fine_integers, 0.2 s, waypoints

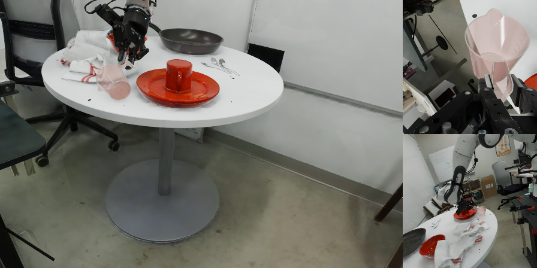R 503 -119 94, -63 -42 -66, 76 -13 -64, 23. Camera 27 -766 361, 69 50 -53, 64 -76 10
50267,-11924,9419,-18905,-19425,12040,2324

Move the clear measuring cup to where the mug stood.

50299,-12012,9471,-18870,-19393,12149,11
